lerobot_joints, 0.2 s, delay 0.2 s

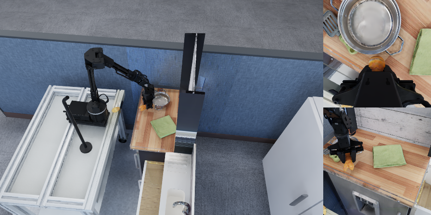R joints 20 4 41 2 42 -18, 231 87 44, -1 -1 -100, 61 -79 0, 21. Camera 404 -693 1028, -8 62 -78, 99 13 0
{"j1.pos": 20.4, "j2.pos": 3.9, "j3.pos": 40.7, "j4.pos": 1.8, "j5.pos": 42.5, "j6.pos": -18.4, "grip.pos": 41}

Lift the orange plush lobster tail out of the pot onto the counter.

{"j1.pos": 20.0, "j2.pos": 6.5, "j3.pos": 42.4, "j4.pos": 3.0, "j5.pos": 38.0, "j6.pos": -19.7, "grip.pos": 0}
